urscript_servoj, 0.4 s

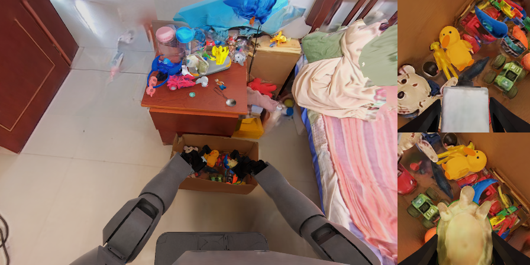R joints -10 -16 32 49 3 -14 23, 506 -140 217, 37 37 -85, 72 -70 1, 51. L joints 19 6 -37 -34 -9 10 27, 536 43 212, 29 -43 -85, -82 -57 1, 51. Torso joints -520. Base. Camera 161 60 1244, 47 0 -88, 0 -100 0
servoj([-0.1671, -0.2717, 0.5596, 0.8499, 0.0600, -0.2428, 0.4089]) # right
rq_move(111) # right
servoj([0.3338, 0.1132, -0.6460, -0.5947, -0.1486, 0.1677, 0.4636]) # left
rq_move(111) # left
set_torso([-0.520])
set_base([0.000, 0.000, 0.0000])

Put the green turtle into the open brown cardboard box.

servoj([-0.1688, -0.2675, 0.5582, 0.8440, 0.0594, -0.2423, 0.4029]) # right
rq_move(39) # right
servoj([0.3403, 0.1046, -0.6435, -0.5779, -0.1486, 0.1600, 0.4578]) # left
rq_move(52) # left
set_base([0.000, 0.000, 0.0002])
